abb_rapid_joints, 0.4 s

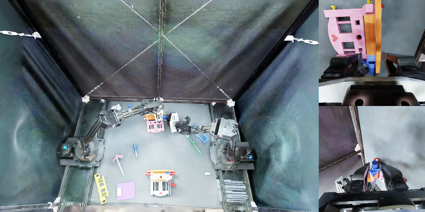R joints -20 19 34 77 -34 59, 269 -68 51, 72 37 -59, -62 -4 -79, 26. L joints 29 40 -29 4 77 -159, 264 -5 71, 8 1 -100, 99 10 8, 43. Camera -262 9 1215, 47 -1 -88, 2 -100 2
T_ROB_R: MoveAbsJ [-20.2,18.7,34.3,77.3,-34.5,59.2], vmax, fine, tool0;
T_ROB_R: g_MoveTo 26.2;
T_ROB_L: MoveAbsJ [28.5,40.0,-28.7,4.4,76.8,-159.2], vmax, fine, tool0;
T_ROB_L: g_MoveTo 43.4;

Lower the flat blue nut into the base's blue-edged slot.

T_ROB_R: MoveAbsJ [-20.5,18.5,34.6,77.0,-34.1,59.0], vmax, fine, tool0;
T_ROB_R: g_MoveTo 26.1;
T_ROB_L: MoveAbsJ [28.5,39.4,-29.8,4.6,78.5,-159.2], vmax, fine, tool0;
T_ROB_L: g_MoveTo 44.1;
